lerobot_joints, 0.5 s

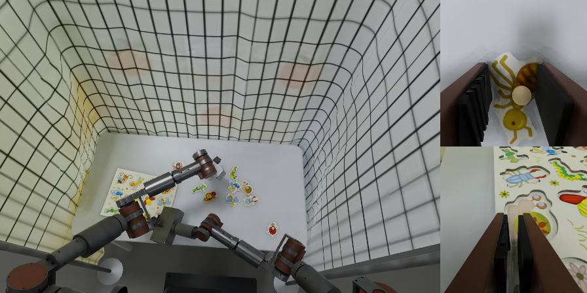R joints 133 -109 -140 -47 45 31 -27, 312 267 30, 23 83 -50, 96 -27 -1, 6. L joints -136 -106 140 -46 -21 74 -21, 572 14 19, 19 -16 -97, -62 -79 1, 29. Camera 49 -38 1311, 45 2 -89, 6 -100 1
{"right_j1.pos": 133.1, "right_j2.pos": -109.4, "right_j3.pos": -139.8, "right_j4.pos": -47.5, "right_j5.pos": 45.2, "right_j6.pos": 31.4, "right_j7.pos": -26.5, "right_grip.pos": 8, "left_j1.pos": -136.2, "left_j2.pos": -106.2, "left_j3.pos": 139.8, "left_j4.pos": -46.3, "left_j5.pos": -21.3, "left_j6.pos": 74.1, "left_j7.pos": -21.1, "left_grip.pos": 40}

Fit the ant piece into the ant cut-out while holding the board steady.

{"right_j1.pos": 133.1, "right_j2.pos": -109.4, "right_j3.pos": -139.8, "right_j4.pos": -47.4, "right_j5.pos": 45.3, "right_j6.pos": 31.2, "right_j7.pos": -26.6, "right_grip.pos": 5, "left_j1.pos": -136.5, "left_j2.pos": -105.6, "left_j3.pos": 142.4, "left_j4.pos": -46.8, "left_j5.pos": -23.1, "left_j6.pos": 74.0, "left_j7.pos": -23.1, "left_grip.pos": 40}
